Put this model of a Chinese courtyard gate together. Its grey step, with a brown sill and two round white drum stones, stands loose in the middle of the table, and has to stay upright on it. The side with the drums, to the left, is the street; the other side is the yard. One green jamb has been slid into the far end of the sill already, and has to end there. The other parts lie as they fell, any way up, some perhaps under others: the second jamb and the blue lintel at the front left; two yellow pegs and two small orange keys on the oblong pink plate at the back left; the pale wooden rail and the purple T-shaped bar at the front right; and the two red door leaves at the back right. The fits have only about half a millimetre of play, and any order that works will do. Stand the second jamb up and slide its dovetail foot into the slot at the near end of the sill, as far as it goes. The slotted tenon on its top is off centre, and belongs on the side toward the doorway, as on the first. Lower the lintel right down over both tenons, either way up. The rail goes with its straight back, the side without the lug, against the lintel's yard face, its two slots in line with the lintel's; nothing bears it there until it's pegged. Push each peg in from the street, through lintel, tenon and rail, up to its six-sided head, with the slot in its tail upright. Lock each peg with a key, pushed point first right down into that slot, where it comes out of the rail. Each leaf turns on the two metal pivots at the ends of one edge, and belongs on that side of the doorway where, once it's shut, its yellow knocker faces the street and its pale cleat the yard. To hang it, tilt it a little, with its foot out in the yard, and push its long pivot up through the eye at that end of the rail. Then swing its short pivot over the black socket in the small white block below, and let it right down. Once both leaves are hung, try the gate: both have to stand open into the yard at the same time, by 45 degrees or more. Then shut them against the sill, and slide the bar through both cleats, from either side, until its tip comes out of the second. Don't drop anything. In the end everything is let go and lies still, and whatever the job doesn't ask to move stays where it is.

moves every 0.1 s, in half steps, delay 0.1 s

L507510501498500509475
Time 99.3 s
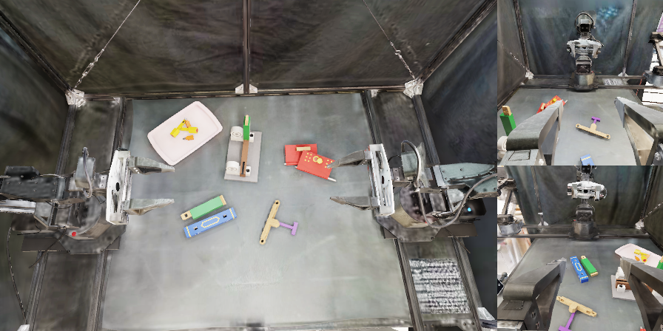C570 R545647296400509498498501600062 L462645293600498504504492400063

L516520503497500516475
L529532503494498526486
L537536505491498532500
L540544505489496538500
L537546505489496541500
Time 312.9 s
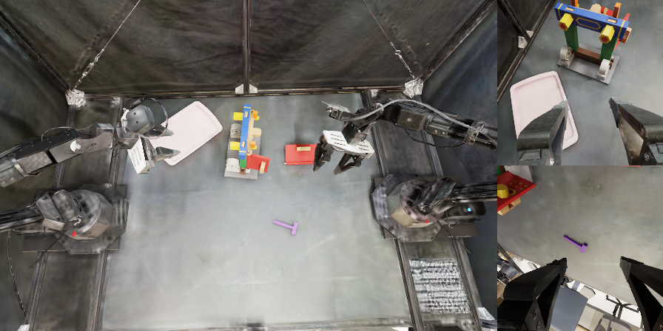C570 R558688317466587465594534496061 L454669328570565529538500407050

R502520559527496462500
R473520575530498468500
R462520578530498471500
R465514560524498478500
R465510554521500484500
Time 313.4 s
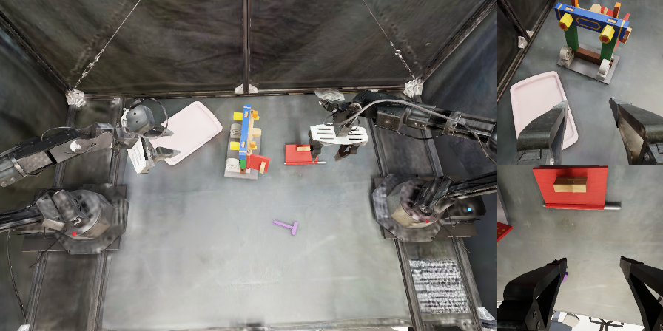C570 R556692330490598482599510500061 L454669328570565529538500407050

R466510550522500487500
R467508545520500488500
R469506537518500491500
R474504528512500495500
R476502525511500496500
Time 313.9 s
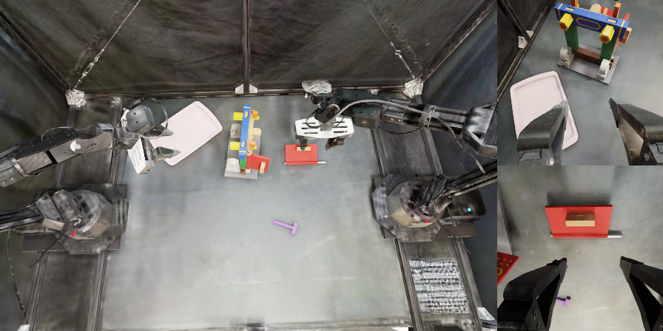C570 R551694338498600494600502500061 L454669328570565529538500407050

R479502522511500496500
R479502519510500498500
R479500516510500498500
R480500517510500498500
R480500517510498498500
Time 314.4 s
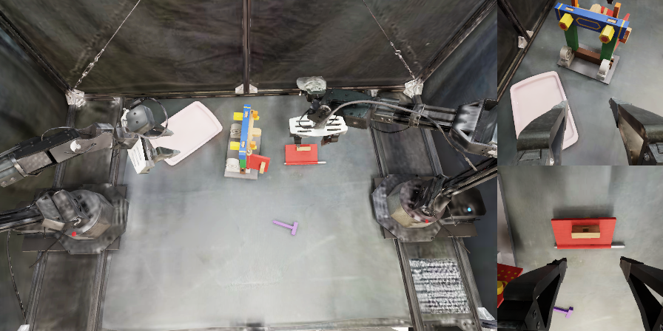C570 R548695341501600500600499500061 L454669328570565529538500407050

R483500514508498499500
R487500510
R489498507
R490496505
R489496504
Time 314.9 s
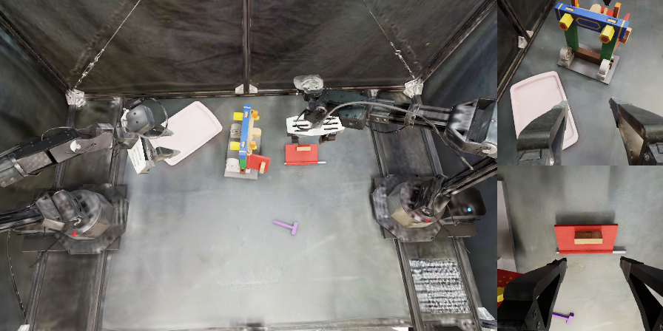C570 R547695343502600503600498500061 L454669328570565529538500407050

R492496504
R494500500
hold
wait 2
R502514501
R503532503502502501500
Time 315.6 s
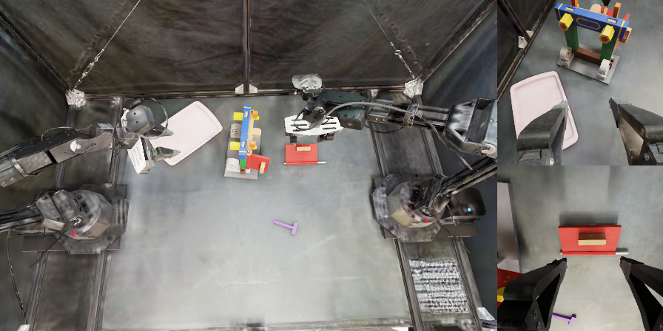C570 R546695343501600504600499501061 L454669328570565529538500407050

R506546502
R510552501500502500500
R513548498500502500500
R513536498
R511530499
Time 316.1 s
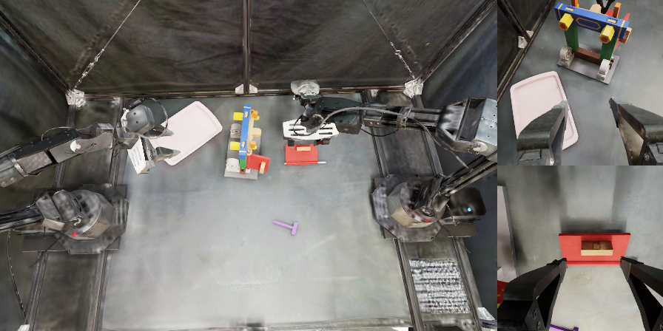C570 R545703344499600506600501500061 L454669328570565529538500407050

R511528499
R511528499
R513526500
R514522499
R514522499
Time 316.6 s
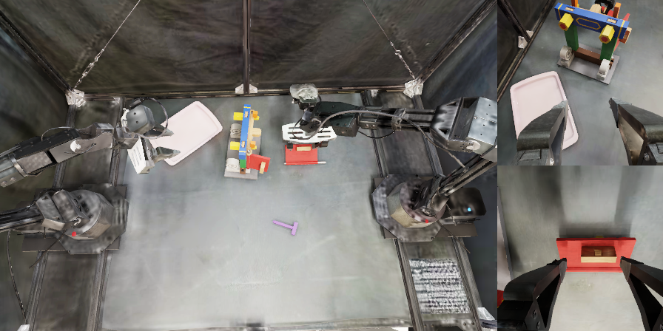C570 R545707344499600506600501500061 L454669328570565529538500407050

R513522500
R513518500
R513512500
R514508499
R513508500
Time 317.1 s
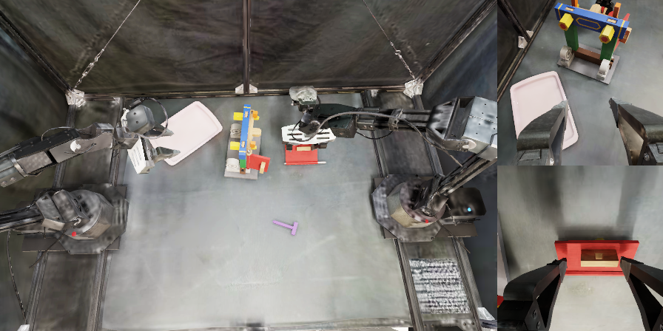C570 R545710344499600505600501500061 L454669328570565529538500407050

R510506501
R507504501
R506502500
hold
hold
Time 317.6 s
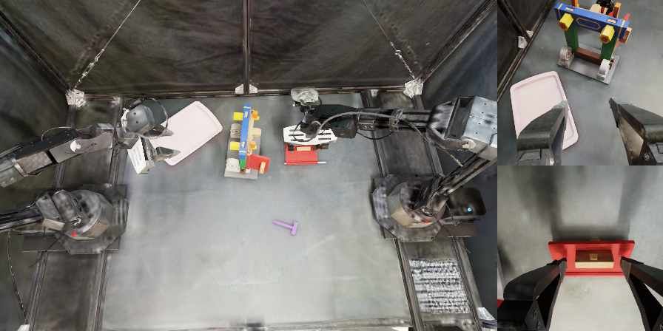C570 R547710344500600505600500499061 L454669328570565529538500407050

hold
hold
R500498500500502503460
R499498502500502503460
R500498500500500500460
R497498500500500500460
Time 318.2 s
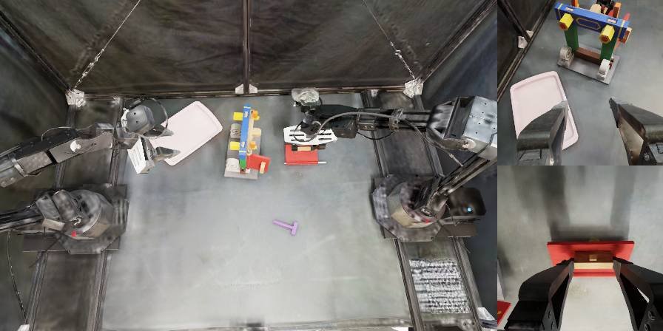C570 R547711344500600505600500499042 L454669328570565529538500407050

R498498499500500500460
R497498500502500501460
hold
hold
hold
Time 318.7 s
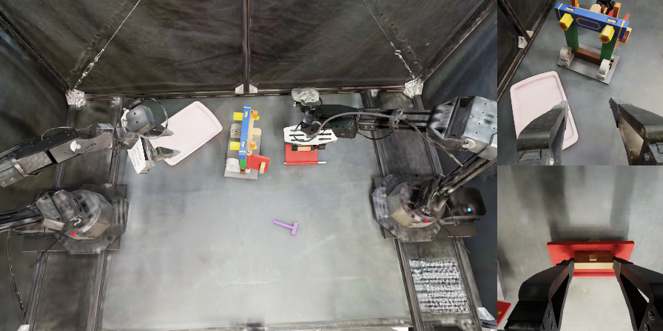C570 R547711344499600505600501498042 L454669328570565529538500407050

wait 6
R501488498 L519486503500500494500
R501474498 L535472506500500487500
R513452490 L562448513501498477500
R523432483 L581430516502498470500
R540436471 L581428519502498470500
R555452460 L571432518501496472500
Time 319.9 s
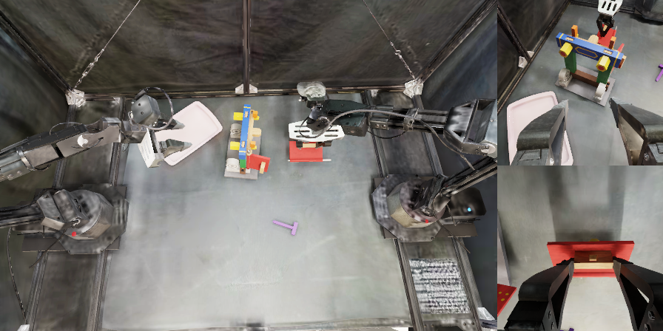C570 R551700342499600506600501498042 L466659330579554530539494408050

R562466455 L565438519499494473500
R566474453 L564438520501494474500
R569480453 L566440522501492474500
R571486453497498497490 L566440522499492476500
R560496457493504496490 L564440523498488475500
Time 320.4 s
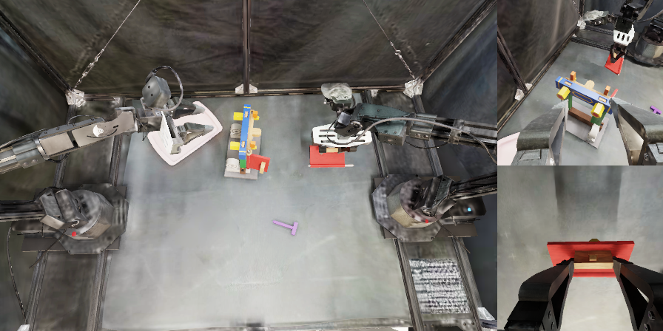C570 R565692333498600506600502498042 L480648335586538534542486410050

R548506462488510495490 L565440526498486475500
R540512468487514494490 L562442526497486476500
R530516473484522494490 L563450527495484478500
R519520477480528493490 L566450530494478476500
R511520483481524494490 L557458525494480482500
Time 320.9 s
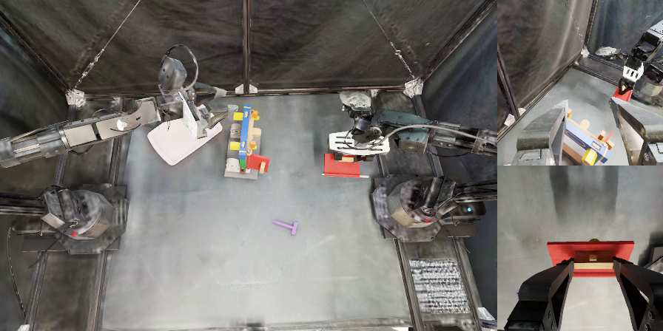C570 R573693326499600498599501486042 L494638341587524543549474417050

R510522482478528492490 L560468525489476485500
R509524477474534491490 L563478530480468483500
R506524474472538490490 L566496524473464485500
R506524474472538490490 L563508519477466491500
R504520474469538490490 L557528507477468499500
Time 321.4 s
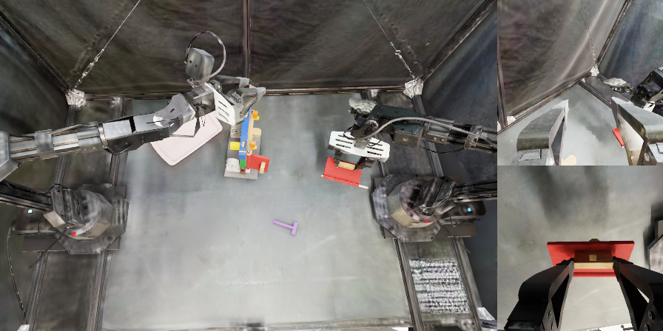C570 R574696322500598483592493462042 L509637347577524560563459434050

R502520473469538490490 L551540499478470505500
R499516476471538491490 L544550485477472509500
R498514475471538491490 L539554473477476512500
R500512482478526492490 L524532478485486508500
R497510482478526492490 L515520479489492507500
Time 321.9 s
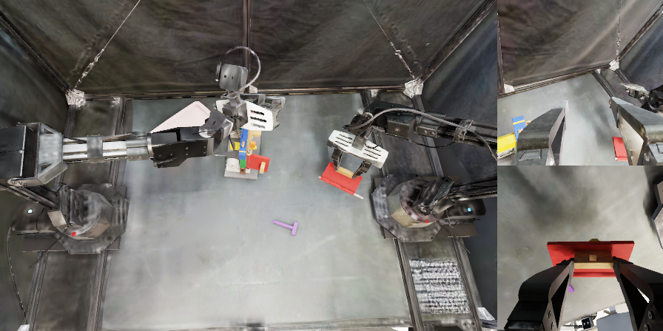C570 R573698318497594466579482442042 L518650344561541568578455457050

R497510479474530491490 L512520479490492505500
R494510479469536490490 L509508487495494503500
R491508479468538488490 L508494488
R490506481467538490490 L504482493
R487504481468538491490 L503480497
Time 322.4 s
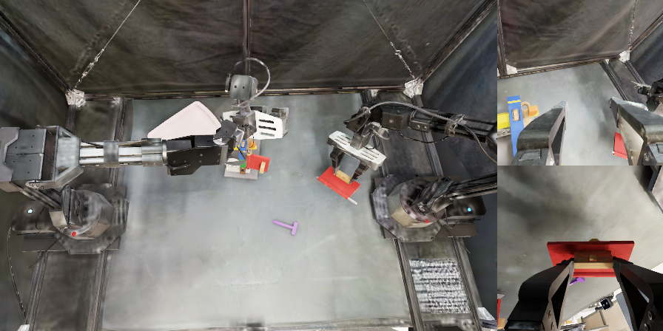C570 R571698315491587451561466429042 L520654342556547569582455464050

R486502486467540490490 L503478497504504498500
R486500486467538490490 L503478497504504498500
R483498489467538490490 L503484497
R482496490467538490490 L503484497
R481496492465538492490 L500484500
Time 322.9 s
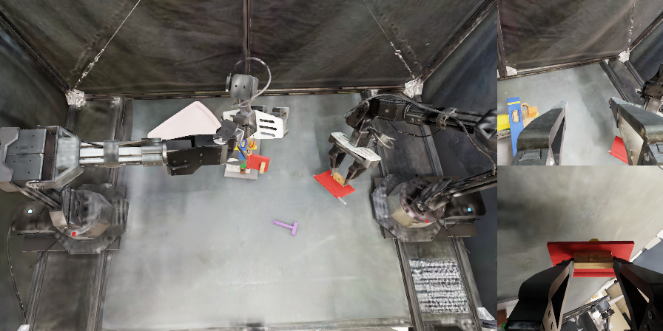C570 R568697313480577439538449423042 L520653342556546569582456463050

R478496495465538492490 L498488499
R479494498465538492490 L498490499
R480492499464538490490 L497494500
R479492503462538492490 L499496502
R478492505462538492490 L499498502
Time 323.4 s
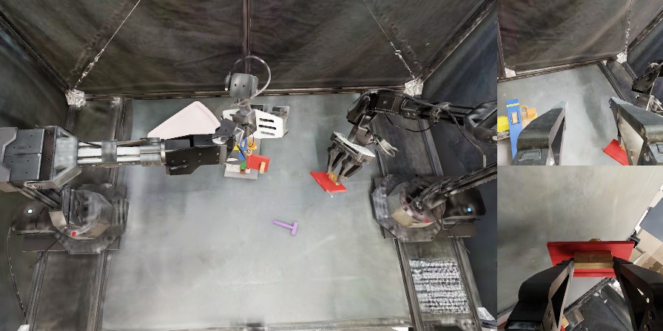C570 R563695314465564432514431429042 L520652342557545569581455462050

R478490507461538493490
R478488510461536493490
R477488515461536493490
R477488517460536495490
R478488523461536496490
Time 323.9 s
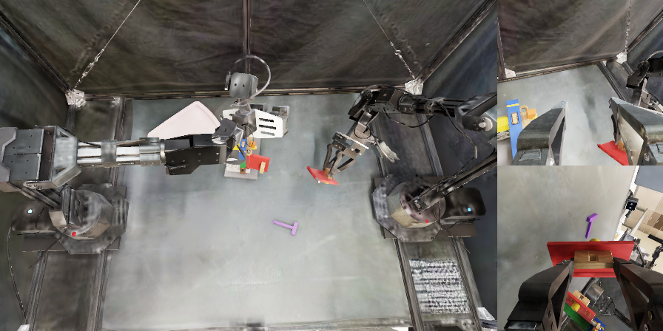C570 R558692318449550430494416446042 L520652342557545569581455462050

R478488526461538496490
R480486530460536498490
R481486531460536498490
R483486535459536499490
R485486540459536499490
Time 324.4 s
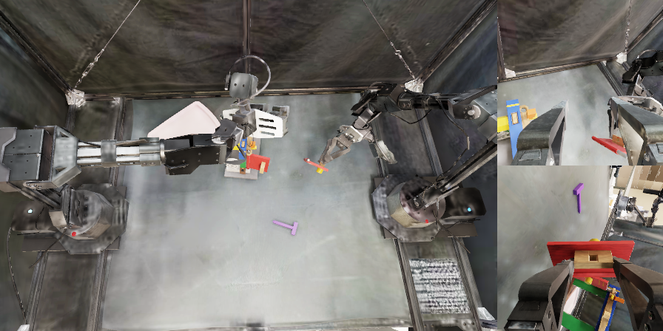C570 R554689325432535436481407470042 L520652342557545569581455462050

R486488541457536501490
R488488545457536501490
R477494552462530502490
R466502558467524501490
R451512558479516500490
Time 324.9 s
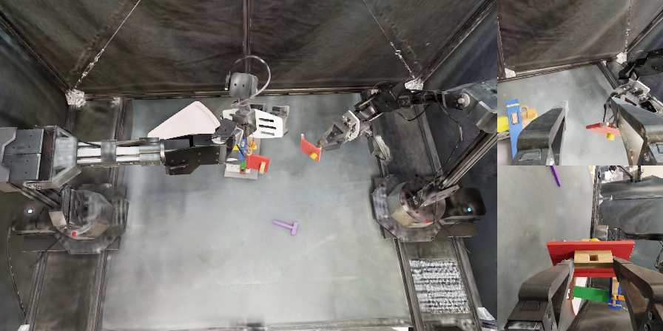C570 R550687335418521446477403498042 L520652342557545569581455462050

R439516556487510502490
R433520548490504502490
R428524541493502502490
R425526539493502502490
R427524533493502502490
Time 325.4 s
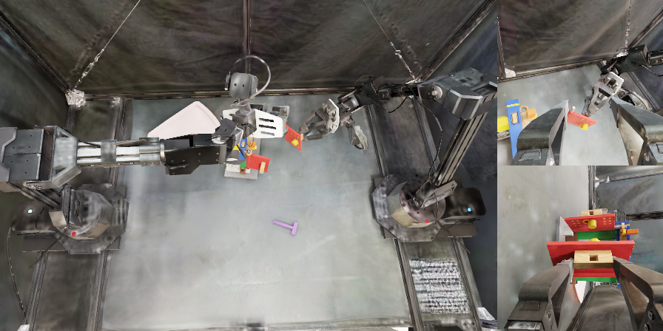C570 R537692346416518449477403502042 L520652342557545569581455462050

R445518524493502502490
R452514517
R456512512
R455510509
R461508506
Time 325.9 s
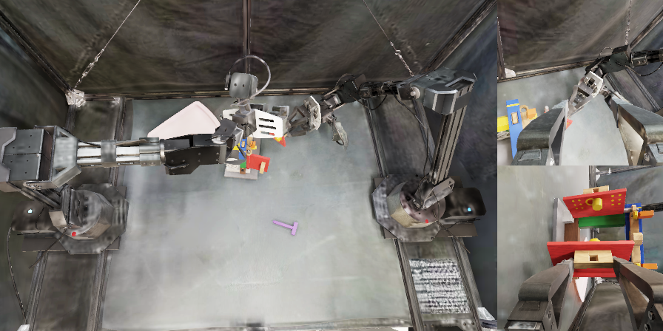C570 R527695350416518449477403503042 L520652342557545569581455462050

R466506506
R475504505
R479502503
R479500503
R476500501
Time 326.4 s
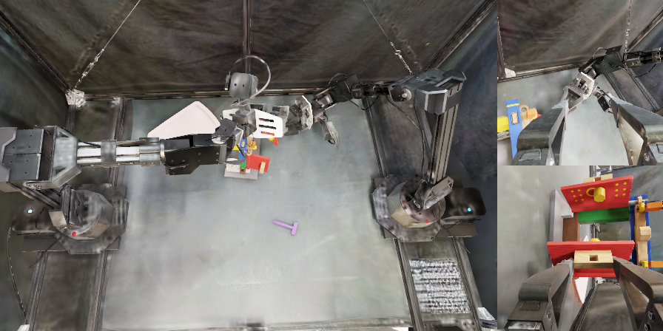C570 R522697351416518449477403503042 L520652342557545569581455462050

R476500501
R480500499
R487498500
R490500499
R493500499
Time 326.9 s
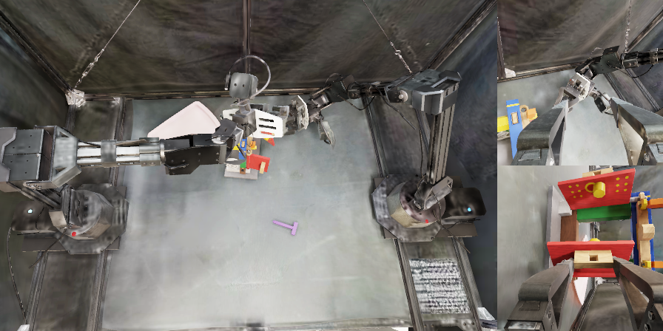C570 R520697351416518449477403503042 L520652342557545569581455462050

R493498499
R494498498
R494498498
R496500499
R496498499
hold
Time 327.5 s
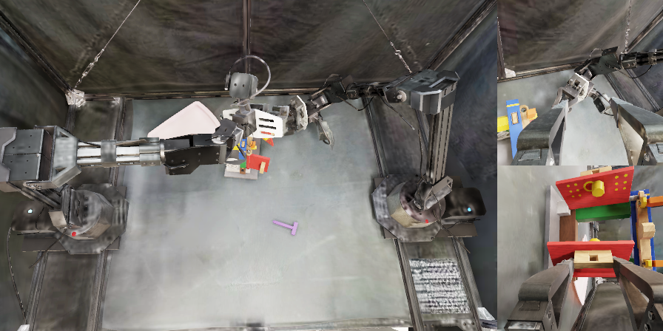C570 R519697351415516449478403505042 L520652342557545569581455462050

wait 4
R500498500
R500496500
R497492500
R497490500
R494486500502498504490
R493482502505498507490
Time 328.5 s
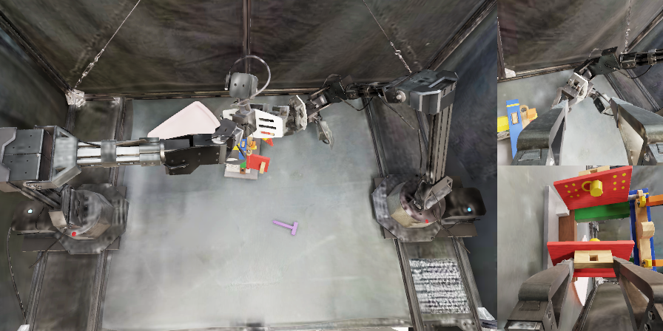C570 R518696351416516449478403506042 L520652342557545569581455462050

R492480501505500510490
R490480499504500511490
R490480499504500511490
R493482499502500510490
R497488500503500505490
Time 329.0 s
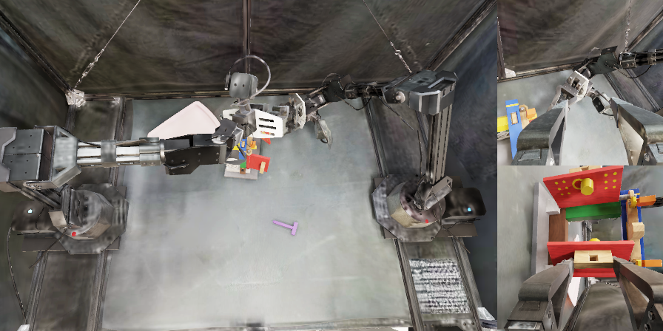C570 R517693351415511449484401505042 L520652342557545569581455462050

R499494502
R499494502
R498496499
R498496499
R498496499
R498496499
hold
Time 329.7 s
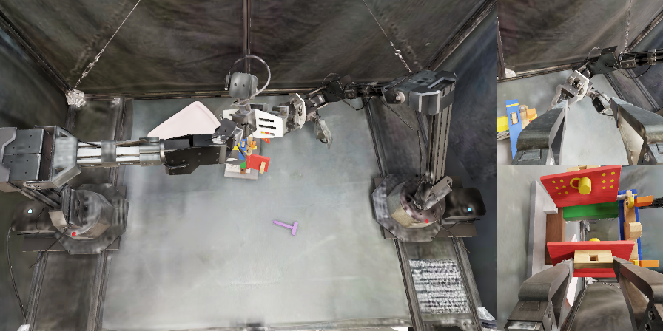C570 R516693351415511449485401504042 L520652342557545569581455462050

R500496500
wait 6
R497500500499500504490
R497502500501500508490
R494506500500500513490
R492512501497500516490
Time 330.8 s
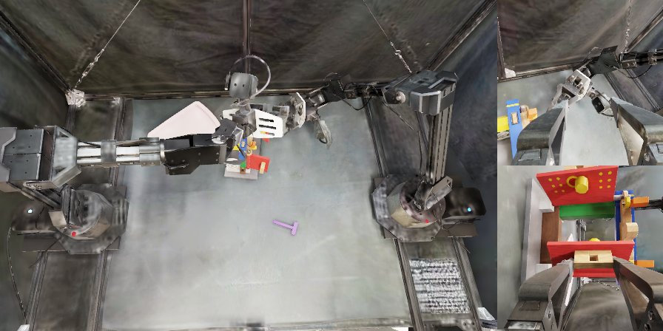C570 R516691352414508450490401502042 L520652342557545569581455462050

R493514502498500514490
R494514500498500512490
R497512500498500506490
R498512499
R500514500
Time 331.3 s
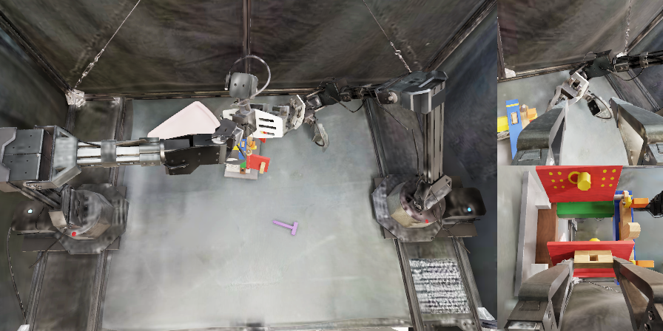C570 R515692352414501450497400502042 L520652342557545569581455462050

R499516502
R499518502
R500520500
R500520500
R502518501497500500490
